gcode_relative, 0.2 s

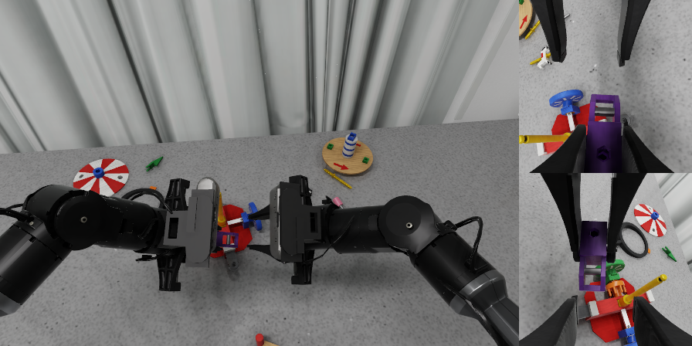R 296 -59 189, 36 75 -55, 89 -9 46, 37. L 297 12 182, 30 -59 -75, -88 13 -45, 22. Camera 2 -30 654, 66 -7 -75, -10 -99 0

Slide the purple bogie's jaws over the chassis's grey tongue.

T1 G91 G1 X0.0 Y0.0 Z0.0 A0.0 B0.0 C0.0 S35.9
T2 G91 G1 X-0.3 Y0.5 Z-0.8 A0.1 B-0.1 C0.0 S0.0
